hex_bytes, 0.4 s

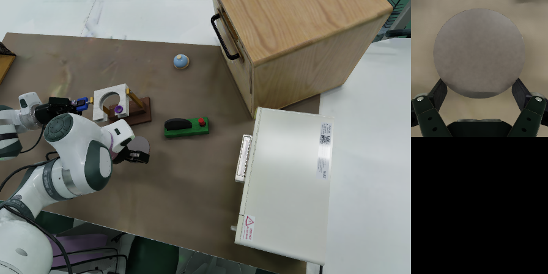R -383 738 200, 1 100 4, 99 -1 -16, 84. L -568 665 393, 99 -2 17, -2 -100 5, 15. Camera 810, -17 93 34, 98 18 0

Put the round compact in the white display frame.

8F863D5C48297B75542CC800800800800800800FF9
